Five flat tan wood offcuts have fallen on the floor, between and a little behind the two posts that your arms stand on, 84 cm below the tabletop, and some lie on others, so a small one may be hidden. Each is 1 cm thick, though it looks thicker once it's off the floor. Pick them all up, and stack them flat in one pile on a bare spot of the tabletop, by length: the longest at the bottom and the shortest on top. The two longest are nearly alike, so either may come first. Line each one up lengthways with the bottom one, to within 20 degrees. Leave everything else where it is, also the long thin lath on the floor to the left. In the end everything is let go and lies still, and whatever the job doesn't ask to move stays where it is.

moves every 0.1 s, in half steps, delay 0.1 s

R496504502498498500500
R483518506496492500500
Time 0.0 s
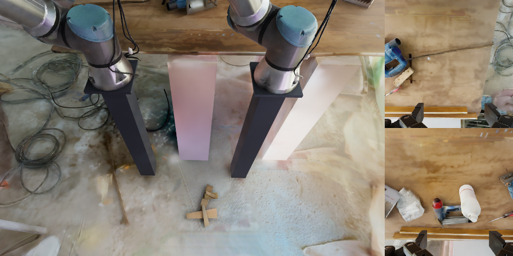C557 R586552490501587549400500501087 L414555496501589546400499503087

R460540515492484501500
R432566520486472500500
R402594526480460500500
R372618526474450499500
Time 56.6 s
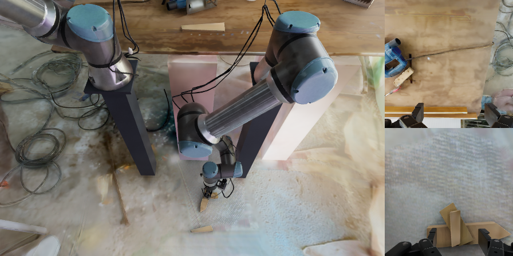C557 R525848356508600497457500410063 L414555496501589546400499503087

R505534495500496500490
R506536497500496500492
R504538498
R504530498
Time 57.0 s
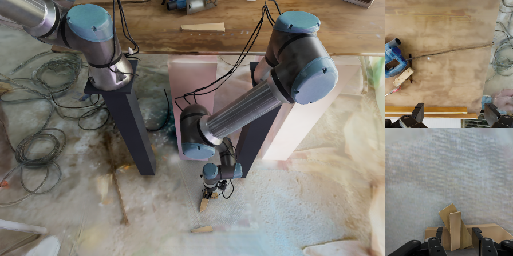C557 R525852355508600497458500409045 L414555496501589546400499503087

R504528498
R502526500
R502524500
R502522500
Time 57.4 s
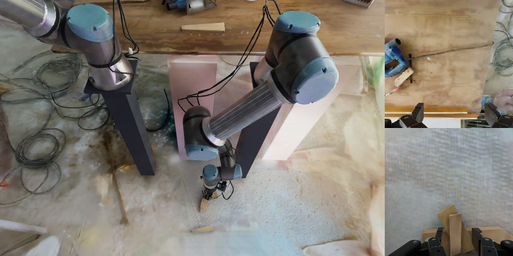C557 R525855355508600497459500409045 L414555496501589546400499503087

R502522500
R502520500
R502518500
R502512500500500500460
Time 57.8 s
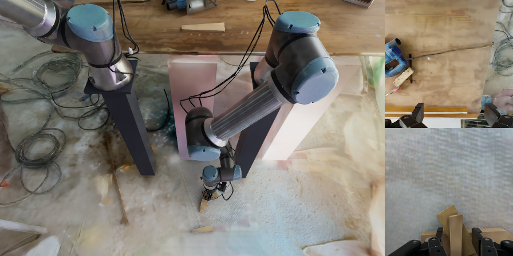C557 R525858355508600497459500409045 L414555496501589546400499503087

R502508500500500500460
R502504500500500500460
hold
R502502500500500500466
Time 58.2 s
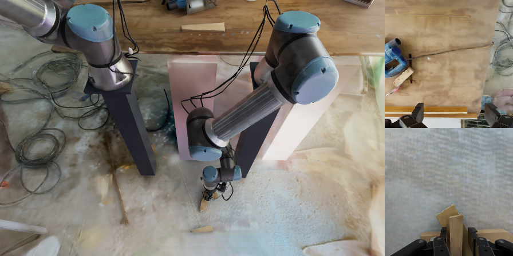C557 R525859355508600497459500409019 L414555496501589546400499503087

R502500500500500500481
R502500500500500500482
R502500500500500500482
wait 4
R500492500
R500486500
R500478500
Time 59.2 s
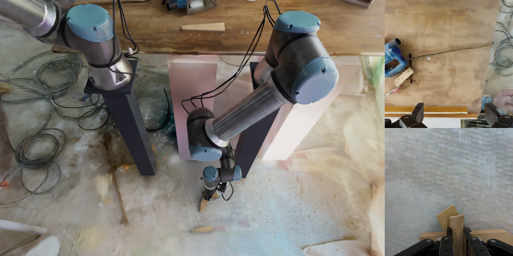C557 R526859355508600497459500409018 L414555496501589546400499503087

R496472498
R494470499
R496468498
R496474500
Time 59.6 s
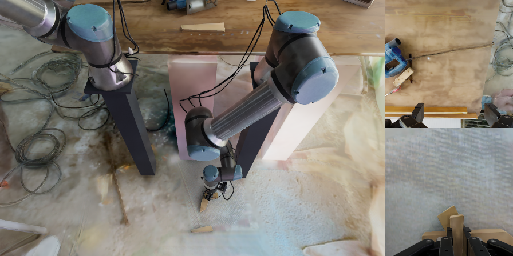C557 R526856355508600497459500409018 L414555496501589546400499503087

R496482500
R496488500
R496492500
R494496499
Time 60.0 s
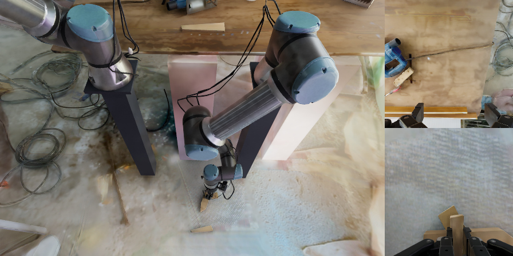C557 R526854355508600497459500409018 L414555496501589546400499503087

R494496499
R494498499
hold
hold
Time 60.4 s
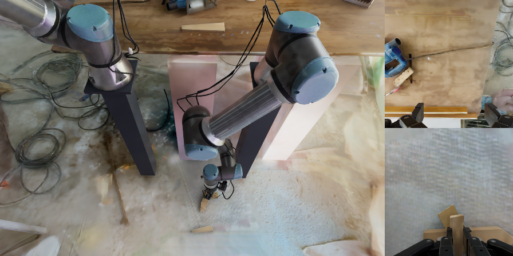C557 R525853355508600497459500409018 L414555496501589546400499503087

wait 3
R507500491
R514500480
R518500470
R522500463
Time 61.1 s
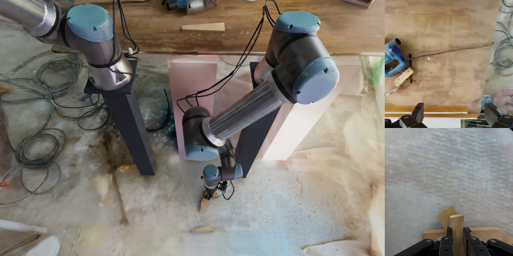C557 R526853354508600497459500409018 L414555496501589546400499503087

R521500459
R523500459
R523500459
R523500457
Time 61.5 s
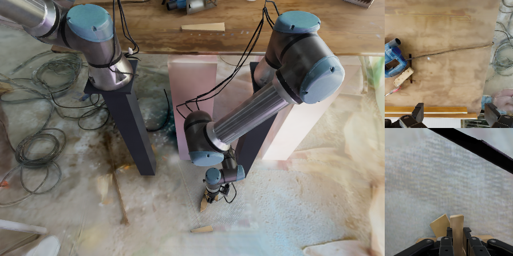C557 R529853349508600497459500409018 L414555496501589546400499503087

R523500457
R523500457
R523500457
R523500457
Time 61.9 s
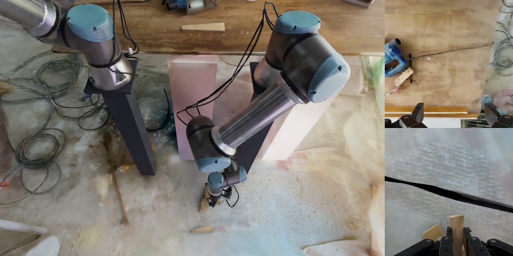C557 R532853344508600497459500409018 L414555496501589546400499503087

R523500457
R523500457
R523504457
R523506457500500498490
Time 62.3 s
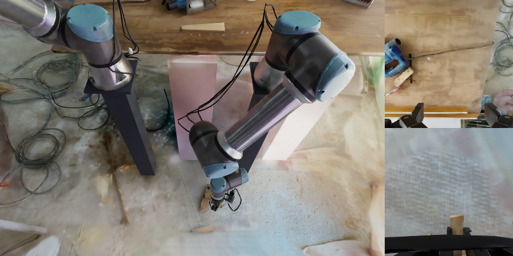C557 R534853339508600497459500409018 L414555496501589546400499503087

R520516463
R518524468
R513532476
R512540486
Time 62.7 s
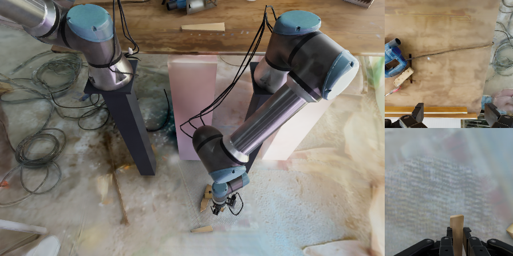C557 R536855334508600496459500409018 L414555496501589546400499503087

R509542493
R508540497
R506536501
R506530501
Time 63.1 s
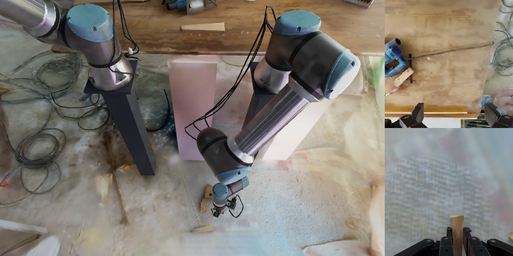C557 R537860333508600496459500409018 L414555496501589546400499503087

R506524503
R506518503
R504512503500500498521
R504508503500500498521
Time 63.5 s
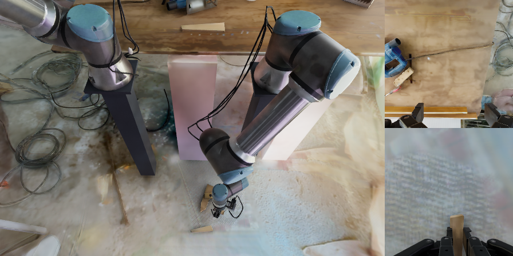C557 R537862333508600496459500409018 L414555496501589546400499503087

R504506503502500500521
R504504503502500500521
R504502503502500500517
R504502503
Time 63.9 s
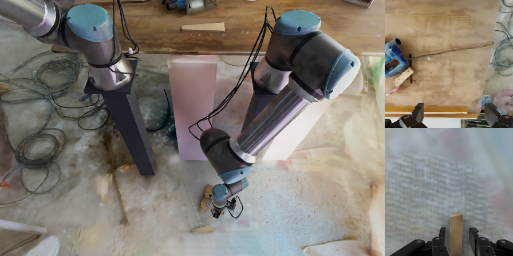C557 R537863333508600497459500409039 L414555496501589546400499503087

hold
hold
hold
hold
